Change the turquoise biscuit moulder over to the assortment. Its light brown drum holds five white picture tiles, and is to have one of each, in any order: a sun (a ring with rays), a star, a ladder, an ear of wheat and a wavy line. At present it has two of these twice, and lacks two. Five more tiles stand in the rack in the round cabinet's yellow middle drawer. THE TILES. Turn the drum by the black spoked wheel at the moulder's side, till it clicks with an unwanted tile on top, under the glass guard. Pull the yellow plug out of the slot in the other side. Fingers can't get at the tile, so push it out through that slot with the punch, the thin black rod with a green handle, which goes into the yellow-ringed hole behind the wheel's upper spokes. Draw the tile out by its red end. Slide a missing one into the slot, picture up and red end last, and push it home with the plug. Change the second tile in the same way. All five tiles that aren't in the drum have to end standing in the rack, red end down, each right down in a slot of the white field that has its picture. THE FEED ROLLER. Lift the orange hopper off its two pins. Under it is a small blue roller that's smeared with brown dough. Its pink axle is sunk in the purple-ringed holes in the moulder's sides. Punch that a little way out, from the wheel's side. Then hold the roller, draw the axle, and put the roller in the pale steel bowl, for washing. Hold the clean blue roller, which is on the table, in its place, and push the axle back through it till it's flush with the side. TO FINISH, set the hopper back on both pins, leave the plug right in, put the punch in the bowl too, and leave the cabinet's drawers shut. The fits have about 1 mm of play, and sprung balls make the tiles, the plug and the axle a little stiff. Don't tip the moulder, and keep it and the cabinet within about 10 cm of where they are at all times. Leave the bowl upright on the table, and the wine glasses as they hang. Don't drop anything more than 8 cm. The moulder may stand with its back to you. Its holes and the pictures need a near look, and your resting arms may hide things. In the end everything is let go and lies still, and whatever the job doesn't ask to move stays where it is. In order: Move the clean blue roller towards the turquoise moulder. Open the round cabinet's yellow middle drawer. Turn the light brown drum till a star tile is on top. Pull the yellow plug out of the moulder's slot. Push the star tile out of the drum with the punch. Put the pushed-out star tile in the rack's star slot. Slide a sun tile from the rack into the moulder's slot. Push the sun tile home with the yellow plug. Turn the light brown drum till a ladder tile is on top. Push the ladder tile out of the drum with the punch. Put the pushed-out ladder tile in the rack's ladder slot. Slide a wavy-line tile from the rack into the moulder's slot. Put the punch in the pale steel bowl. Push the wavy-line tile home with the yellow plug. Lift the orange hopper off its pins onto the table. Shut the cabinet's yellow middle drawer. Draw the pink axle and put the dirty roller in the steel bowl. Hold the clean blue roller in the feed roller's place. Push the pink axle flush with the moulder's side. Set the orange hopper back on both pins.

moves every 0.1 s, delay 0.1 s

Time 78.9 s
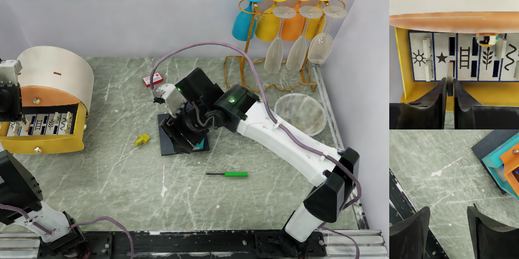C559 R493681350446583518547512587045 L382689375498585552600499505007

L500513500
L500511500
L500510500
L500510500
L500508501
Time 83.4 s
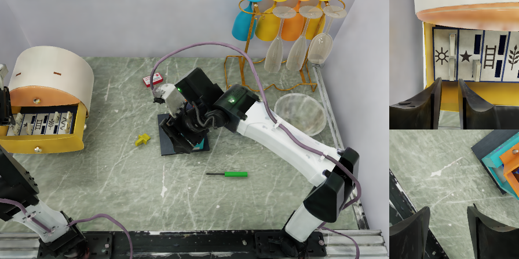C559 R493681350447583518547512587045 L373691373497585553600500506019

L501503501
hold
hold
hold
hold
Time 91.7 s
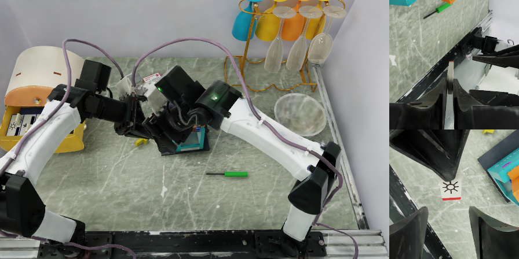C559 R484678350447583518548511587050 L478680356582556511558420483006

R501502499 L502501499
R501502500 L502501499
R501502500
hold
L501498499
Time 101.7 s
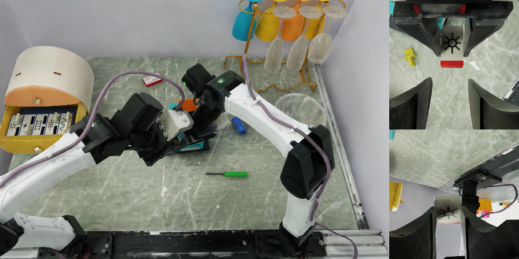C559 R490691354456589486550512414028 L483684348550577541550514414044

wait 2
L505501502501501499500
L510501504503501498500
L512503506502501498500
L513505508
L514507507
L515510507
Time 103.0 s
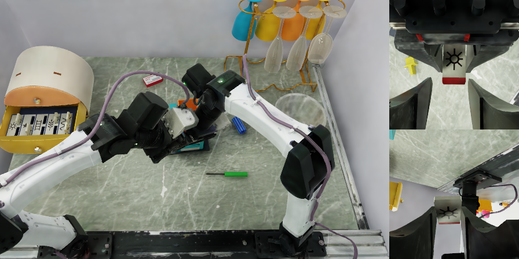C559 R490691353456589486550512414028 L486686351551574543550514415044

L505504499
L505504499
L503503500
hold
hold
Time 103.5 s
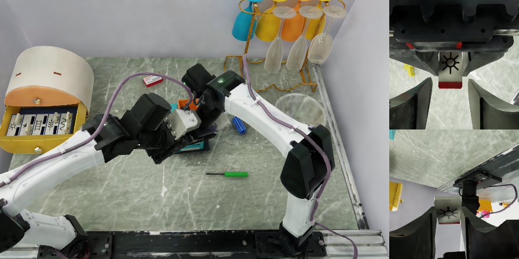C559 R490691353456589486550512414028 L488687351551575542549514414044

hold
hold
L500499500500500500460
L500499500500500500460
L500499500500500500468
L499499500500500500473
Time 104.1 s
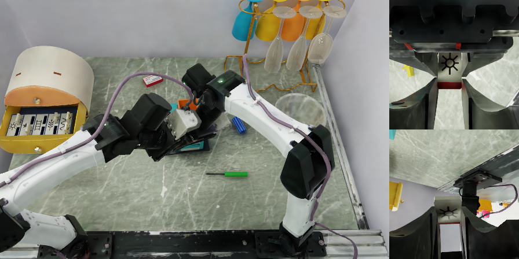C559 R490691354456589487550512414028 L488687351551575541549514414027

L499499500500500500473
L499499500500500500473
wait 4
R500500500500500499518
R500500500500500499518
R500500500500500499517
hold
hold
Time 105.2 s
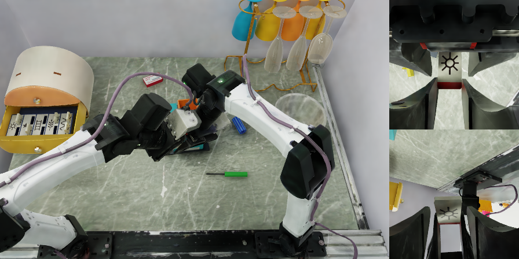C559 R490691354456589487550512414045 L488687351551575542549514414027

hold
hold
R502492499
R504485498499500500500
R505481499 L490497495500503500490
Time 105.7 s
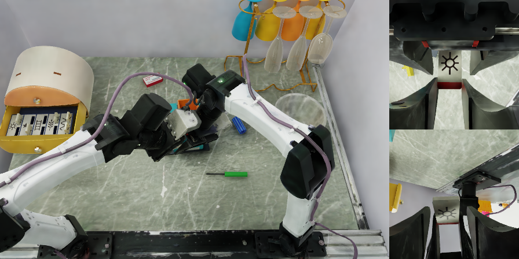C559 R491691353457589486550511414045 L488687351551575541549514414027

R506479500500499501500 L479495489499506500490
R516486501 L473497495498512499490
R524492501 L471503502496518497490
R530495501 L480515518494524494490
R532495498500500501500 L490527527493529492490
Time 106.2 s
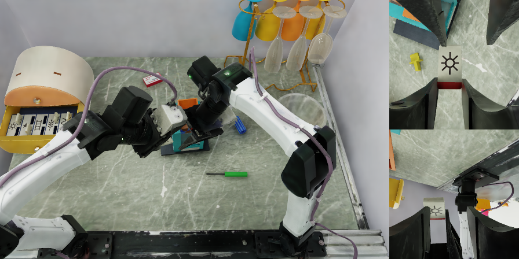C559 R495686355457589487550511414045 L479684353555574539545513412027

R522494494 L498536541494533486490
R512495492 L503538553496535478490
R503496493 L502534564503531470490
R501499494 L501527571509526464490
R501499494 L503516564514519466490
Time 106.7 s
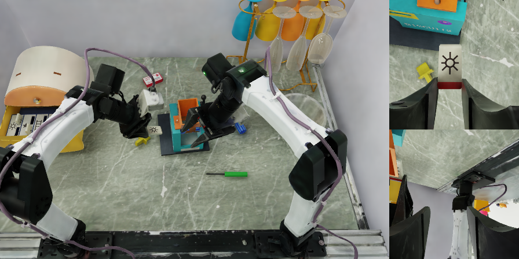C559 R501685356458590488550512414045 L470702373571569515525495403027

R500499494 L504508557516514469490
R500499495 L515500536513510477490
R500497496 L525496521509508483490
R499497498 L525490509506507488490
R500498499 L521489503504506490490
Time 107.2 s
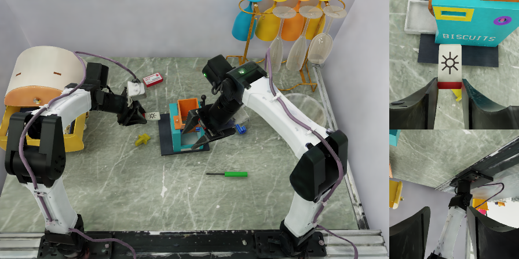C559 R502685354457589487550511414045 L468711391586549515518500402027

L516492498500505492490
L512494497499504493490
L511496495498504494490
L511496495498504494490
L510497495498504495490
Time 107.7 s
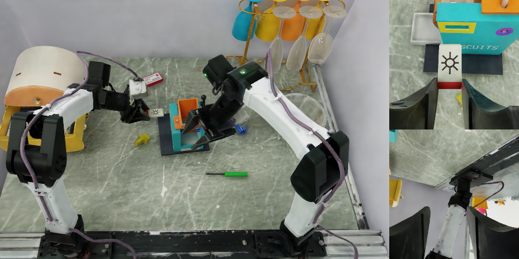C559 R502684354456589486550512414045 L470710392588545516516502401027

L508498496498503496490
L505497498499502497490
L502497500
L500497501
L499498502
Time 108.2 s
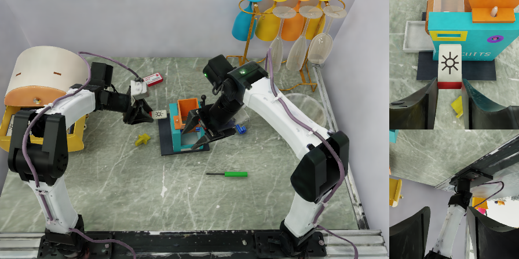C559 R502684354456589486550512414045 L473709390590542511513499401027

hold
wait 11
L501501501
L503501501500499502490
L506500501
L508500501
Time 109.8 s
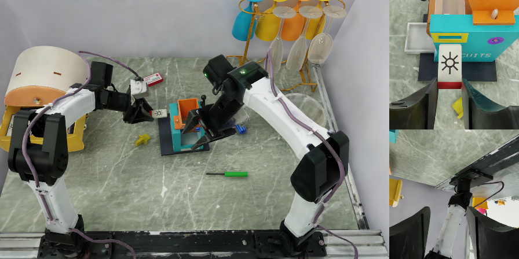C559 R502684354456589486550512414045 L473709391590541512513500401027

L508500501
L506500501
L503500502
L502500502
L502500501
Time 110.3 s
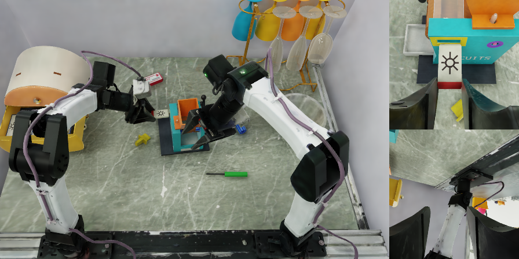C559 R502684354456589486550512414045 L474709391590542511513499401027

L502500501
L502500501
hold
hold
hold
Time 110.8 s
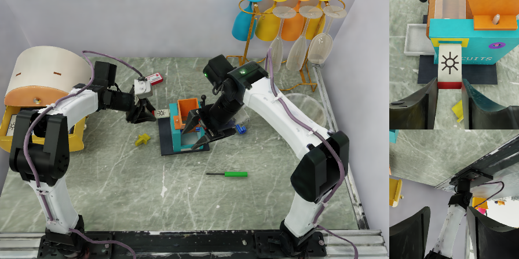C559 R502684354456589486550512414045 L475709391590543512514500401027

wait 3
L500499499500501503490
L500498499500501506490
L500498499500501506490
L500498499500501504490
L499501498
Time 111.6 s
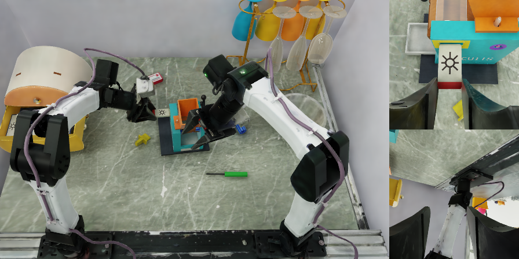C559 R502684354456589486550512414045 L475708391588546512514500401027

L498501498
L498500499
hold
hold
hold
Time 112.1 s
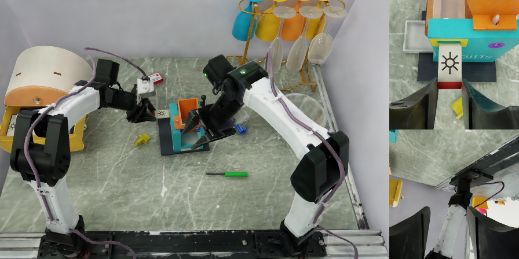C559 R502684354456589486550512414045 L475709391587547512513500401027

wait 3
L501500501
L502500501
L503500502
L504499502
L506499502
L508500502
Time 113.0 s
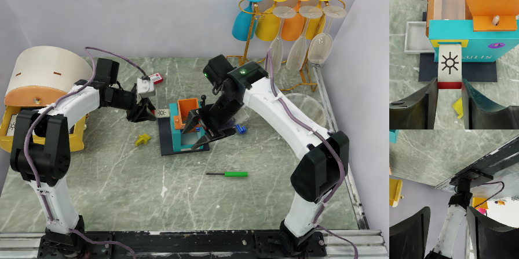C559 R502684354456589487550512414045 L475708391587547512513501401027

L510501502
L512501503
L511502503
L513502503
L514502503
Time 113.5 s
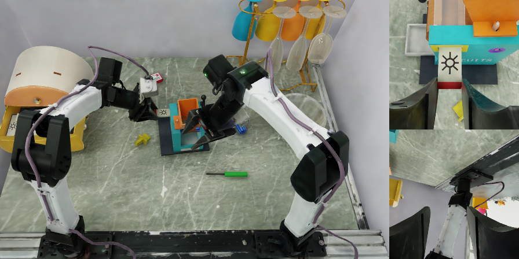C559 R502685354456589487550512414045 L477708391587548512513501401027

L514502503
L514501503
L515501503
L516501503
L516501503
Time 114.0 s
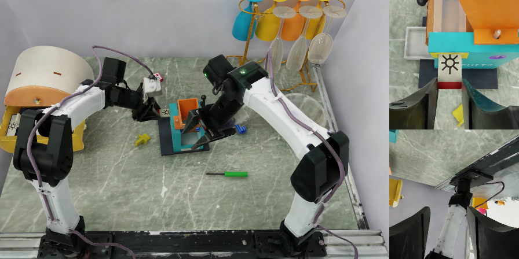C559 R502685354456589487550512414045 L479708392586549512513501401027

L516502503
L515502503
L513502502
L513502502
L513502502
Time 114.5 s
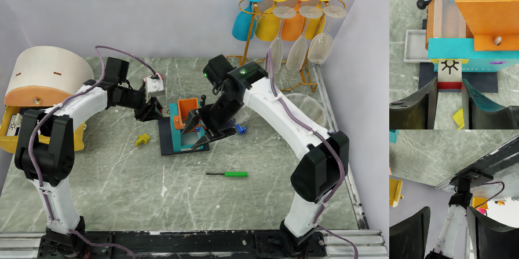C559 R502685354456589487550512414045 L481708392586549512514501401027

L513502502
L513502502
L512501502
L510501502
L506501501
L506501501
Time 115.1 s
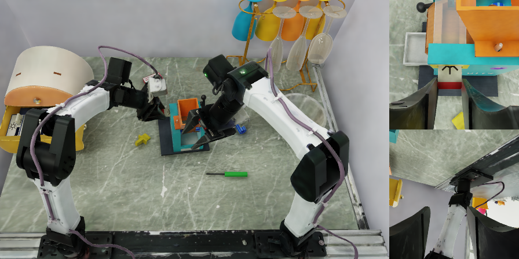C559 R502685354456589487550512414045 L482708392586549512514500401027

L506501501501501499514
L506501501501501499511
L506501501501501499510
L503501501
L497501502
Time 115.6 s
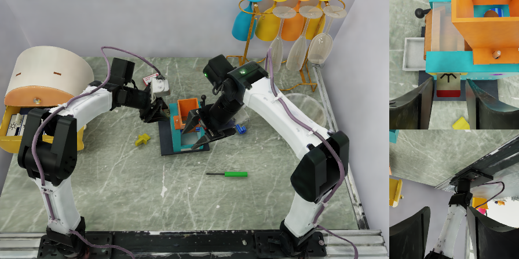C559 R502685354456589487550512414045 L485708392587548512513502401038

L496501501
L493501500
L490500498
L489500497
L487500495
L486500493498501500500
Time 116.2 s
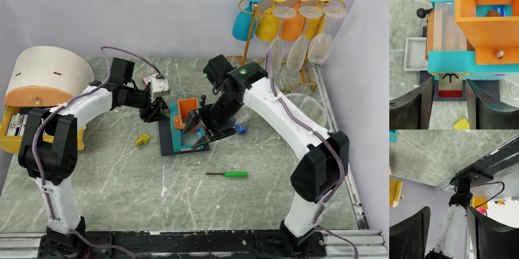C559 R502685354456589487550512414045 L484709393587548512513502401038

L489500492
L489499491
L489498492
L487497493
L486496494
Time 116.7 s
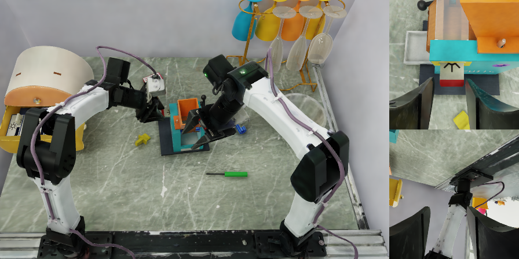C559 R502685354456589487550512414045 L481709393587548512514500401038

L486495494
L490495493501501499500
L494494493
L496494493
L497494493501502499470
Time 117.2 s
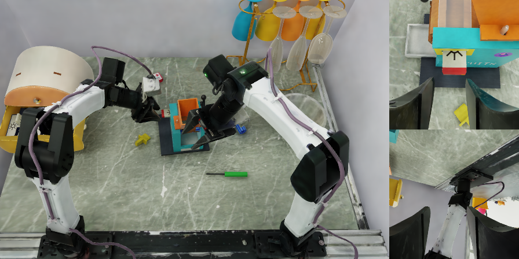C559 R502685354456589487550512414045 L478710393587549512514499401038

L497494493501502499470
L497494493501502499478
L497494493
L497495494
L498498494
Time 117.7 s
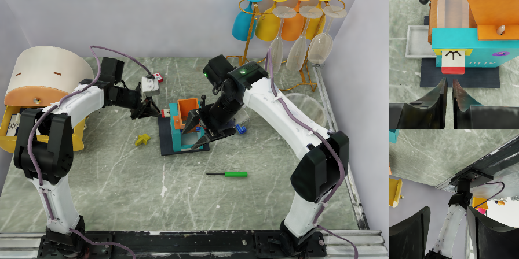C559 R502685354456589487550512414045 L478708392587548512513501401005

L499502495
L499505496
L503505499
L506502501
L508502503
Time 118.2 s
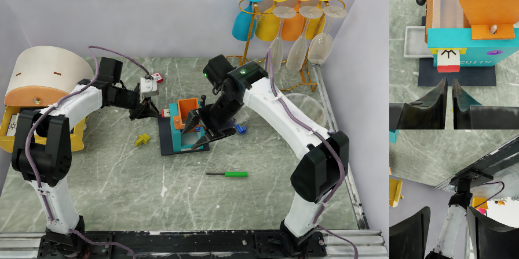C559 R502685354456589487550512414045 L477707391587547511512500401005

L509501504
L511501505
L513501505
L515501506
L516501506
L515502508501498500500
L514502509
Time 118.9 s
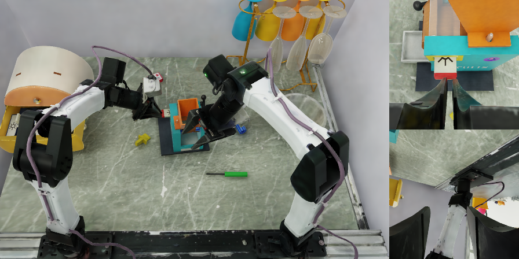C559 R502685354456589487550512414045 L480707390588547510512499401005

L516502509
L516504508
L516505507
L516505507501499502500
L516506507
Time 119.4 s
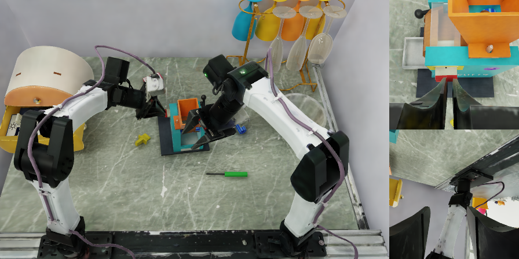C559 R502685354456589487550512414045 L483706391588545511512500401005

L513506507
L511507508
L509507508
L509508508
L509508508
L509508508
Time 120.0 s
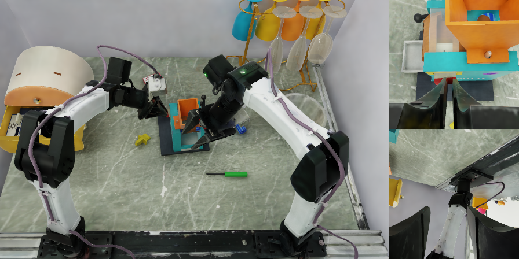C559 R502685354456589487550512414045 L484706391589545511512500401005

L508508508
L505508507
L501508505
L502508504
L502508504
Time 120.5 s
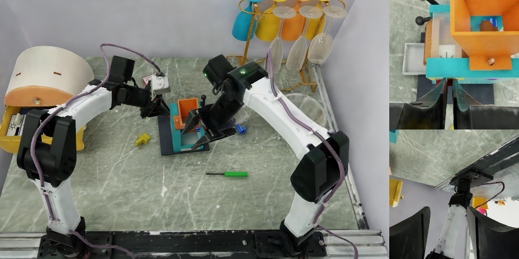C559 R502685354456589487550512414045 L486705392588546511513499401005

L502508504
L499503502502500498500
L497498500502501495500
L491500500502501495500
L485501500503501496500
L483506501503500497500
L482512501
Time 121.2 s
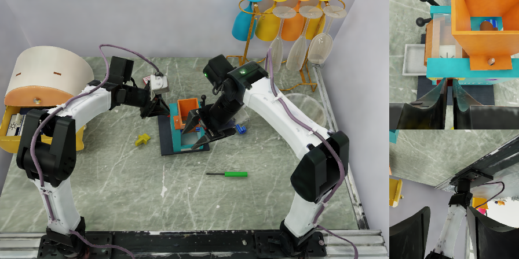C559 R502685354456589487550512414045 L486705392589544511512500401005

L487513500
L491514500500499500500
L492513499
L491513499
L489513499
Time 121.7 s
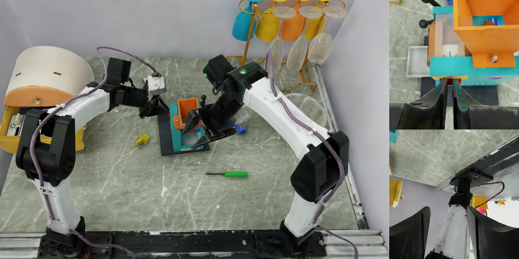C559 R502685354456589487550512414045 L485705393591541512512502401005

L489513498497499501500
L489513498497499501500
L489513498497499501500
L491513497497499501500
L492513496497499502500
L493513496497499503500
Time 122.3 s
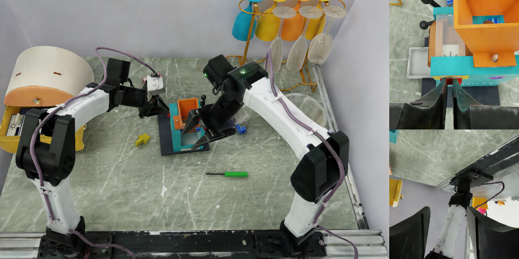C559 R502685354456589487550512414045 L485705393591539511511503401005

L494512496497498503500
L495512496496499503500
L495512496496498503500
L495511496496498504500
L495511496496498504500
